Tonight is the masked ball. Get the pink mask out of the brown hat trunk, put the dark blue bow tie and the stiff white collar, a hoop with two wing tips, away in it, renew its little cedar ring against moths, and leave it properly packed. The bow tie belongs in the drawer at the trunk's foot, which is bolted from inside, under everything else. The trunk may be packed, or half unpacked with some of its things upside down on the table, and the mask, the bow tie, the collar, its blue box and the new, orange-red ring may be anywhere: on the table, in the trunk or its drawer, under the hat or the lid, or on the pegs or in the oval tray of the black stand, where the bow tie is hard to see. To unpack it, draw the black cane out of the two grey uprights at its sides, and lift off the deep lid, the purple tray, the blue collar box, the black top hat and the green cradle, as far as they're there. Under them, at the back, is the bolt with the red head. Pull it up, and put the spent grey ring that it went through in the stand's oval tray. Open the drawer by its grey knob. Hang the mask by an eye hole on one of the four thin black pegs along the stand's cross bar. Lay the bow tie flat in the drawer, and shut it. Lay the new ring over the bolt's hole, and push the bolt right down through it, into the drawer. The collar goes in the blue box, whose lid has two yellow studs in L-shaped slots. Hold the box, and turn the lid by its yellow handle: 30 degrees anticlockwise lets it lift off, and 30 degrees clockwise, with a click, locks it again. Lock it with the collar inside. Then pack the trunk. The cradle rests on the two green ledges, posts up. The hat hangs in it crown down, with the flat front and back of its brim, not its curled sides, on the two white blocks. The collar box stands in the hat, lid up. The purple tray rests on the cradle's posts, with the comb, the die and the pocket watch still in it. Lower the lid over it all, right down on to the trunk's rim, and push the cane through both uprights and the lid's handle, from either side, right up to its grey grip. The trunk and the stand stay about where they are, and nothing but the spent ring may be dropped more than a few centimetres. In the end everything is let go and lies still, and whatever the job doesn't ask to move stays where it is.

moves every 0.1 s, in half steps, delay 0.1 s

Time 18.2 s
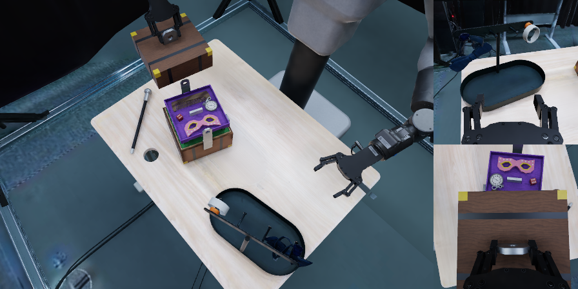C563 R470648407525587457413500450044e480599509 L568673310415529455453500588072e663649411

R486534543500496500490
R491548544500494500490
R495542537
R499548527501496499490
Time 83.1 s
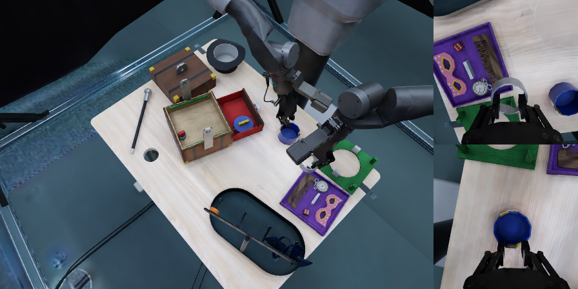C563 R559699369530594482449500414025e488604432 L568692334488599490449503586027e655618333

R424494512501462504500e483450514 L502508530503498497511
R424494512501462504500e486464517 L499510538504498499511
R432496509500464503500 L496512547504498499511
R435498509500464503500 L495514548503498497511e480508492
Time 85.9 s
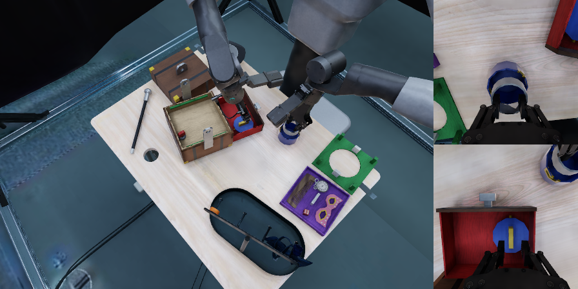C563 R526701376528595512539500408025e487598432 L562704369492600495444500583027e630620325

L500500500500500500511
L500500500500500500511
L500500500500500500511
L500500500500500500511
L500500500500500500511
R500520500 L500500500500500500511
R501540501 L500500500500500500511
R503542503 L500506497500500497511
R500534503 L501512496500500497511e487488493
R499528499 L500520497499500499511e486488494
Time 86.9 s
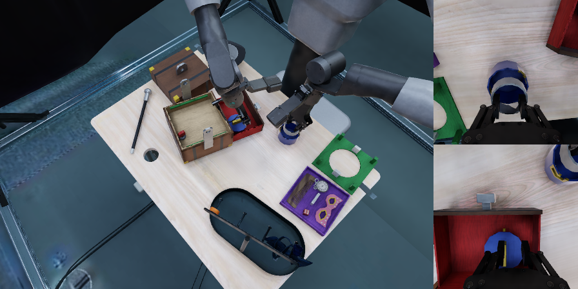C563 R526708376528595512539500408025e488602431 L563705369494600496444500583027e629620325

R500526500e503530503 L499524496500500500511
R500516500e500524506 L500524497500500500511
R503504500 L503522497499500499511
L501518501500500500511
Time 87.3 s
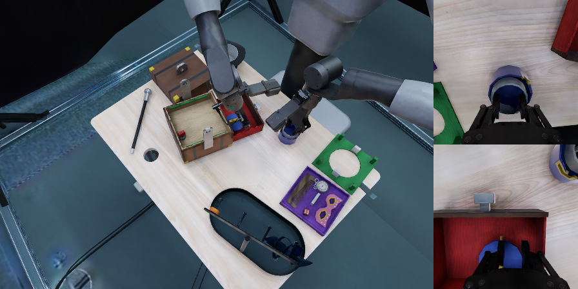C563 R527712376528595512539500408025e488605432 L563709368494600495444500583027e628619325

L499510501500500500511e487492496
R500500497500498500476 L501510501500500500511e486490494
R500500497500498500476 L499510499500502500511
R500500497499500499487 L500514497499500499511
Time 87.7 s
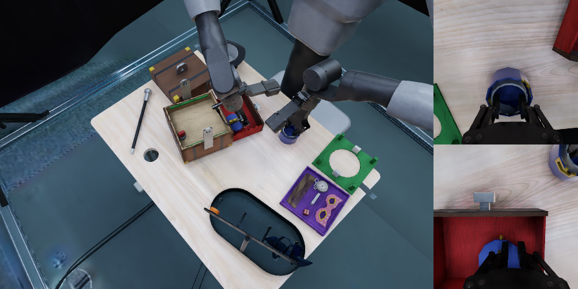C563 R526711376528595512539500408000e488606432 L563712368493600496444500583027e626619324

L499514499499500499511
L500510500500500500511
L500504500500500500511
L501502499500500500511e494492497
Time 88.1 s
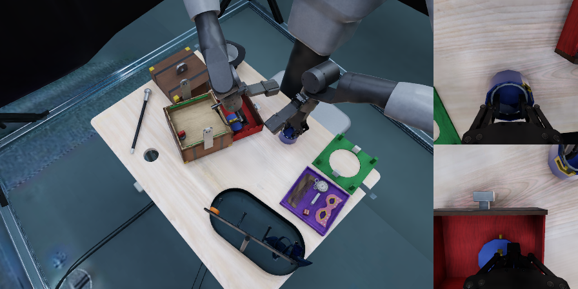C563 R526711376528595512539500408000e488606432 L562713368494600496444500583027e625619324

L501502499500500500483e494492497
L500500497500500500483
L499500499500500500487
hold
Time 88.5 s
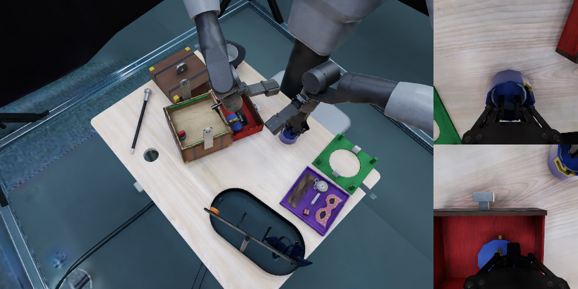C563 R526711376528595512539500408000e488605432 L563713368494600496444500583012e625618324

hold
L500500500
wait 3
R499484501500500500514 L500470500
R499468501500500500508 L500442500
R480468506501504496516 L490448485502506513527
